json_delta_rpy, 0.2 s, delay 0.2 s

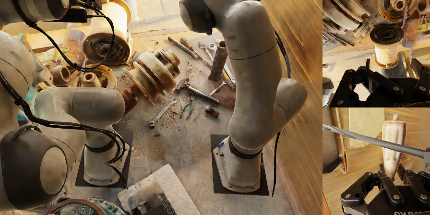R 505 -231 548, -45 -89 -5, -89 45 1, 33. L 350 313 541, 48 0 -88, 1 100 1, 88. Camera -318 0 1049, 50 5 -86, 5 -100 -3

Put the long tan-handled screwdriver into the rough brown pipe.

{"right": {"position": {"x": 0.2, "y": -0.1, "z": -16.8}, "rotation": {"roll": -0.4, "pitch": 0.2, "yaw": 0.1}, "grip": 0.00}}
